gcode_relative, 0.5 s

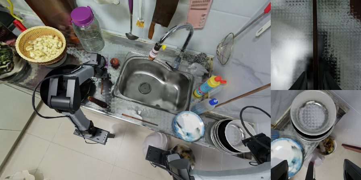R 146 -465 319, 29 -35 -89, -75 -67 2, 68. L 391 320 14, 35 11 -93, 31 -95 0, 22. Camera 48 -38 819, 35 11 -93, 30 -95 0

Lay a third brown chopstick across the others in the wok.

T1 G91 G1 X0.0 Y0.0 Z0.0 A0.0 B0.0 C0.0 S68.8
T2 G91 G1 X5.8 Y-2.4 Z20.3 A0.6 B-2.7 C0.1 S0.0
